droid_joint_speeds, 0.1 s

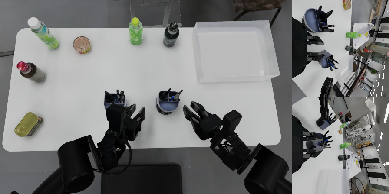R joints 10 -62 31 -122 -63 4 -12, 411 -180 159, 77 48 -42, 41 -88 -25, 29. L joints -4 31 -38 -123 63 38 40, 410 11 147, 69 -43 -58, -34 -90 26, 29. Camera 302 6 847, 22 -4 -98, -4 -100 3

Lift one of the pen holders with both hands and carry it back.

[0.04, 0.00, 0.00, 0.03, -0.09, 0.04, -0.07, 0.72, -0.11, -0.11, -0.01, 0.18, 0.16, 0.12, -0.03, 0.72]
